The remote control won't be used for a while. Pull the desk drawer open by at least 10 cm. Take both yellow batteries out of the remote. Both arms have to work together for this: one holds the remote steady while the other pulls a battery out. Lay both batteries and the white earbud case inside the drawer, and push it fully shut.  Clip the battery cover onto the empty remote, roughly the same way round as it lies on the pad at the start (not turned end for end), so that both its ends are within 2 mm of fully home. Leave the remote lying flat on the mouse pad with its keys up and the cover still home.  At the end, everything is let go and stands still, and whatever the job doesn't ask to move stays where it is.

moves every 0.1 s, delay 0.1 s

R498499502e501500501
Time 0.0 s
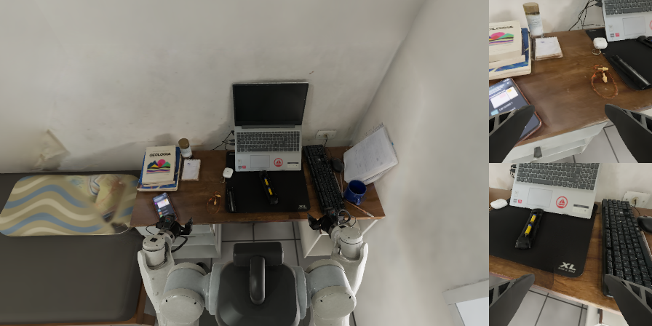C556 R582778374474560576595501531083e575765257 L431780368519561577598498478083e449764249

R494497508502499500500e503501503
R487493516505497500500e506502507
R480490523507495501500e509502511
R473488529508494501500e512503515
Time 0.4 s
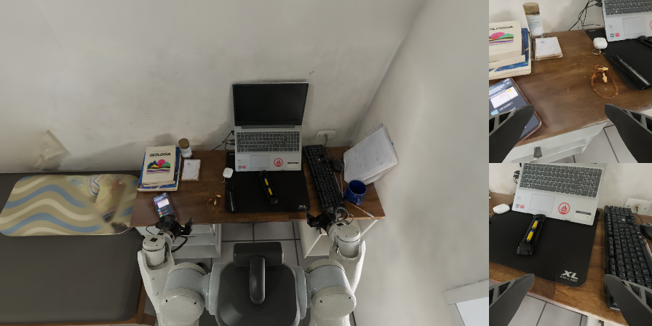C556 R577775380471555578594500535083e577766259 L431780368519561577598498478083e449764249

R468486532508494501500e514503518
R462485533509494502500e516502519
R459484533510494503500e517501521
R456487530508494504500e518500523
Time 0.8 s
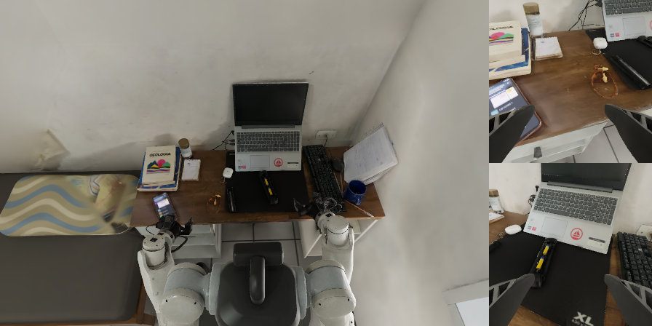C556 R565769392465544582591497541083e582766266 L431780368519561577598498478083e449764249

R455489528507495504500e519498525
R455493525505496503500e520497525
R457500520503497503500e520495525
R461505516501498503500e520493524
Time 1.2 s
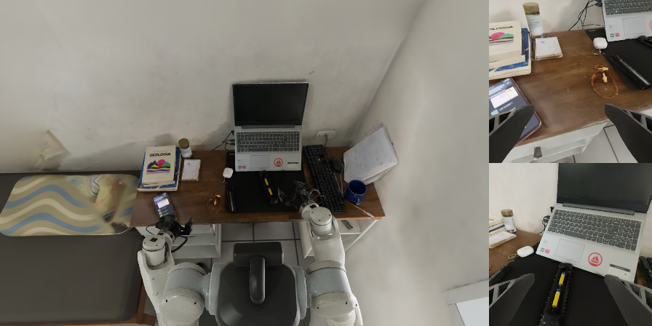C556 R544765403458533584589499545083e591765277 L431780368519561577598498478083e449764249

R467513511498499502500e519492523
R474519508497501501500e519491522
R481526505495503500500e518490520
R488532501494504498500e517489518
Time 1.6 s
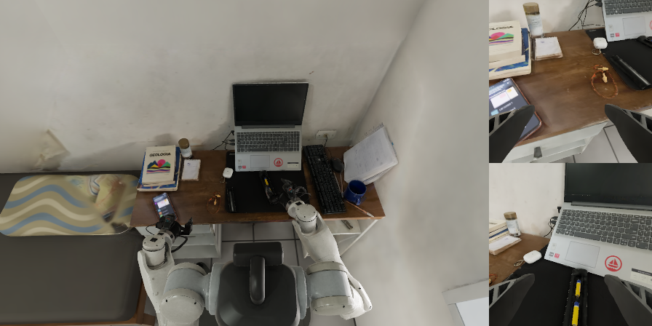C556 R534772407459536584590504542083e598761286 L431780368519561577598498478083e449764249

R495533499493505497500e516489516
R502535496492505496500e514489514
R507532496493505495500e512489512
R510530495494506495500e511491510
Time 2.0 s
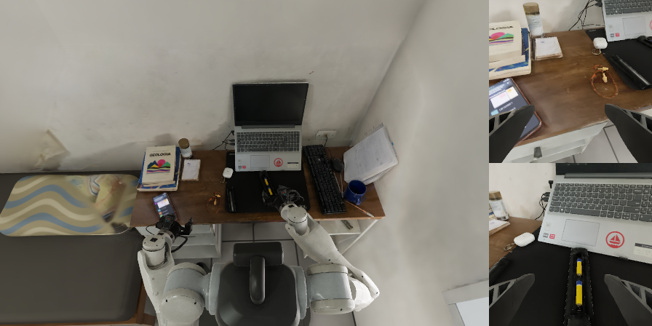C556 R534784406467546583593503535083e603757291 L431780368519561577598498478083e449764249

R510524495495505496500e508492508
R508519495496503497500e506494505
R506510498498502498500e504496503
R503504499e501499502
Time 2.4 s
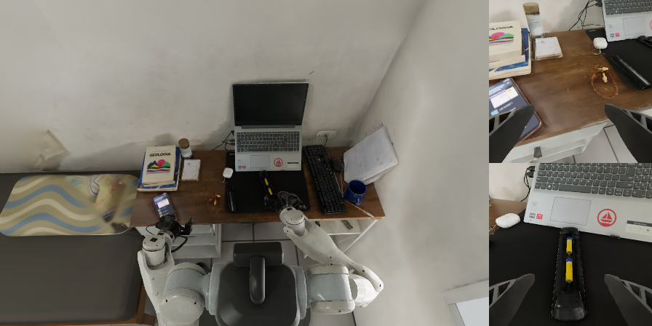C556 R538793404475552581596501529083e606755294 L431780368519561577598498478083e449764249

hold
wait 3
L500503500e499499498
L499511500501501501500e495495493
L498522499501503502500e489491487
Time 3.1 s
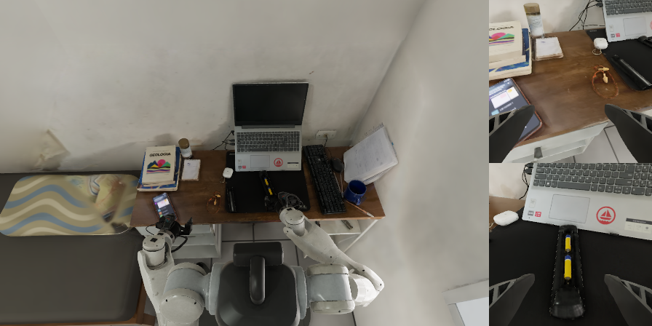C556 R538794404475553581596500529083e607754295 L431781368518560578597499478083e448763248

L497532497501503502500e485486483
L495538494502501501500e482482479
L491543489503498500500e481478477
L486545483503495499500e480475478
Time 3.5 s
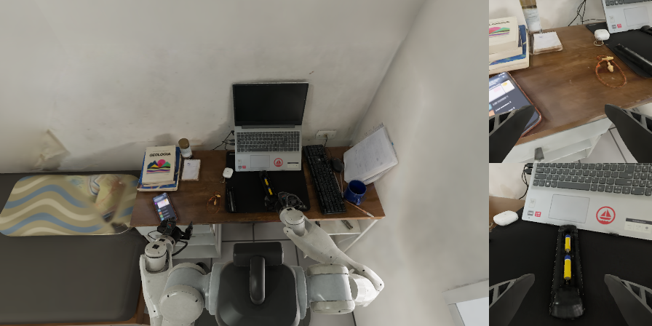C556 R538794404476553581596500529083e607754294 L429793368518556580597503476083e442757241

L480546477501492498500e479474480
L474544472500489497500e480474483
L470539468500487498500e482475486
L470534467499487499500e485478489
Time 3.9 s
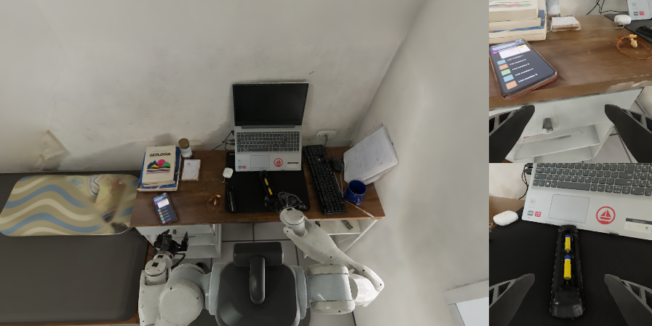C556 R538794404476553581596500529083e607754294 L418811357506552585600501492083e433746232

L475526472499489499500e489483493
L484516481499493500500e494490496
L495507491e498496498
L500502498
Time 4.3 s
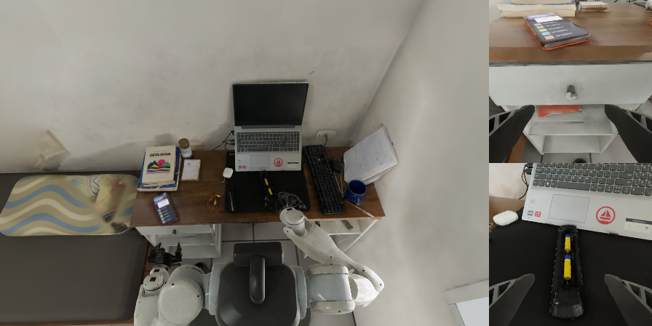C556 R538794404476553581596500529083e607754294 L411818349497553585600500503083e430741230

hold
hold
hold
R499507503500500500486 L501507507500500499485
R498514507500500500486 L500513513501500499485
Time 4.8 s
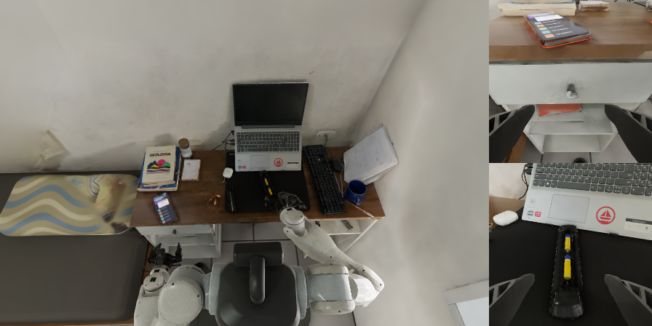C556 R538794404476553581596500529079e606755295 L411818349497553585600500503079e430742231

R495520507499500500488 L500523526502500500477
R496522507500500500494 L500534536502500501484
R497520504 L499527535502500500483
R498517502 L498519528501500500490
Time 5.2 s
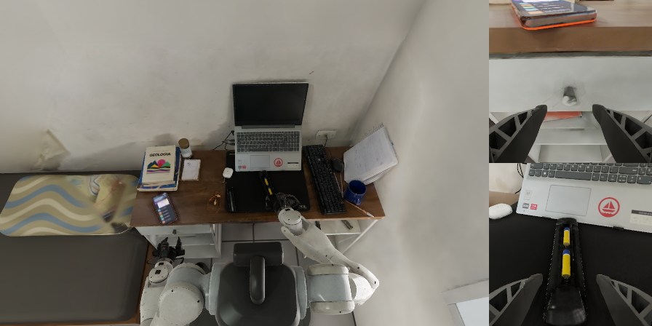C556 R538803407476553582596500528064e604756296 L411830362497550586600499503049e429752242

R497509501499500500461 L499510523500500500489
R498503500499500500461 L500504521500500500493
R498500500500500500476 L500501512500500500466
R498500500500500501479 L500501503500500500469
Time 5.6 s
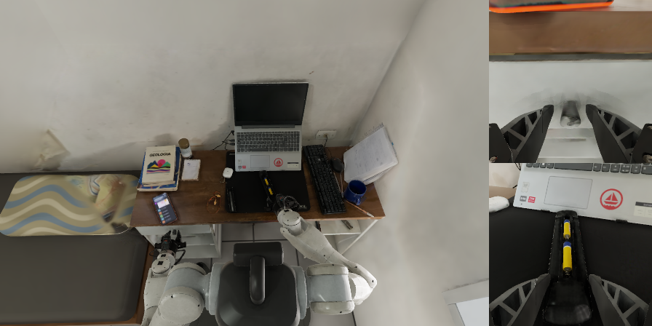C556 R537805407476553581596500528047e603757297 L411832370497549587600499503024e429757249

R499500500500500501479 L500501500499500500483
R499500500500500500479 L500501499499500501488
L500501499499500501488
L499501500500500500488
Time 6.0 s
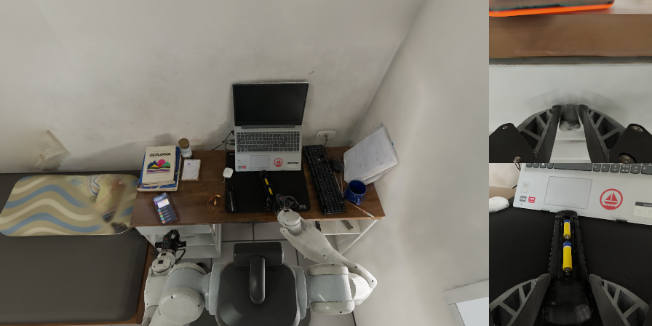C556 R537805408476553582596500528047e603757297 L411832370497550587600500503021e429756249

R499498499500497500490 L499501492
R499495499500493500490 L499501483498500500490
R501495499500485500490 L499501467497500500490
R501495498501478500490 L500501455497500500490
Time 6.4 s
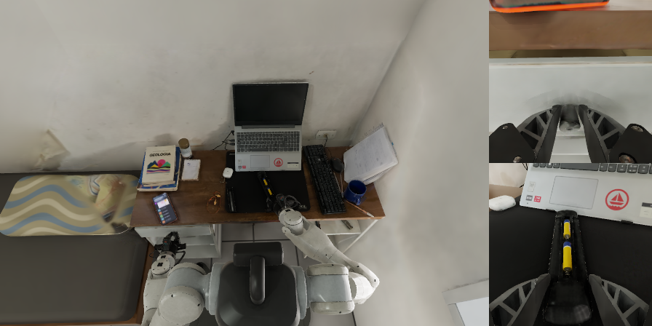C556 R535805406465553577591502540047e606753298 L411832364498551586600500503021e429753244

R505497499501476499490 L499501449496500500490
R505498499501475499490 L499501448496500500490
R505498501501475499490 L499501448496500500490
R506499501501475498490 L499501447496499500490
